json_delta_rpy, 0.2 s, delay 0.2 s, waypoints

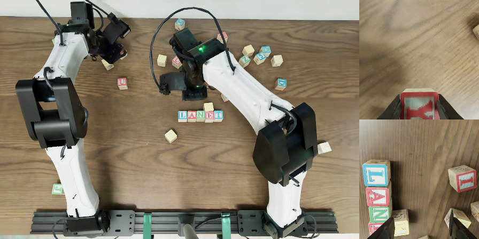R 389 -10 109, 14 8 -99, 99 8 14, 47. L 559 226 77, 42 -36 -83, -66 -75 -1, 29. Camera 62 34 787, 32 -2 -95, 0 -100 2

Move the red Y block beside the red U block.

{"right": {"position": {"x": 54.8, "y": -18.8, "z": -10.6}, "rotation": {"roll": -1.2, "pitch": 0.0, "yaw": 2.9}, "grip": 0.47}, "left": {"position": {"x": -19.4, "y": -0.7, "z": 21.9}, "rotation": {"roll": 0.2, "pitch": 0.2, "yaw": 11.0}, "grip": 0.18}}
